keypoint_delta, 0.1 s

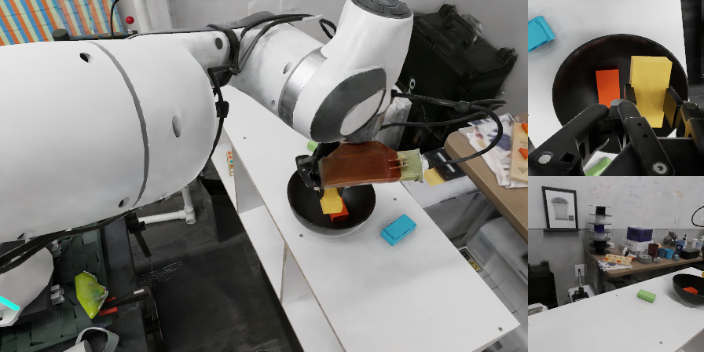R 116 548 423, -3 100 3, -99 -2 -13, 31. Camera 974, 0 77 64, 100 0 0

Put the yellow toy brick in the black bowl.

R495525529474498491535500497
